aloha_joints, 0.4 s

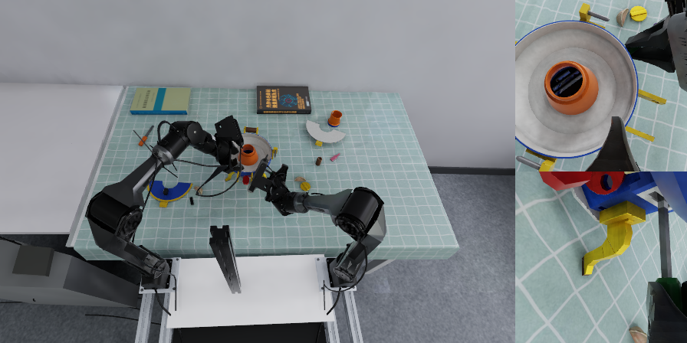R joints 52 98 -42 -87 36 61, 317 -84 101, 79 4 -62, 57 -42 71, 16. L joints -31 89 -81 -26 62 53, 297 43 240, 17 -53 -83, -96 -27 -2, 58. Camera -194 -8 968, 52 -2 -85, -1 -100 2
[-0.535, 1.555, -1.409, -0.447, 1.077, 0.930, 0.58, 0.912, 1.702, -0.741, -1.527, 0.630, 1.058, 0.16]

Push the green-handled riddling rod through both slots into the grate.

[-0.535, 1.555, -1.409, -0.448, 1.077, 0.930, 0.58, 0.912, 1.709, -0.751, -1.519, 0.630, 1.053, 0.13]
